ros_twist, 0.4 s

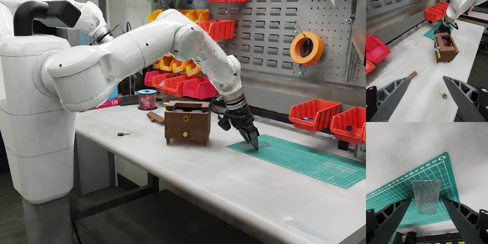R 651 -214 15, 34 -20 -92, 51 86 0, 69. L 493 238 222, 35 -57 -74, -86 -52 0, 68. Camera -434 -978 471, 67 69 -28, 72 -70 0

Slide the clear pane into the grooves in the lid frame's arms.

right_twist: {linear: {x: 0.003, y: -0.001, z: 0.006}, angular: {x: 0.00, y: -0.01, z: 0.00}}
right_gripper: {position: 0.066}
left_twist: {linear: {x: 0.000, y: 0.000, z: 0.000}, angular: {x: 0.00, y: 0.00, z: 0.00}}
left_gripper: {position: 0.067}
